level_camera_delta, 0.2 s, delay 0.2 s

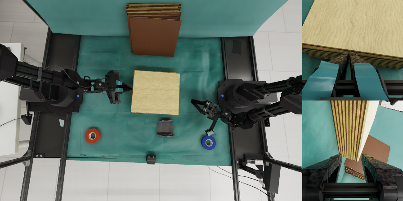R 233 723 119, -83 31 47, -35 -94 -1, 34. L -94 718 185, 85 52 8, 9 1 -100, 0. Camera 794, 2 98 17, 100 -2 0

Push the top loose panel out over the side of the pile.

R500500500500500500501 L531498497500501499501
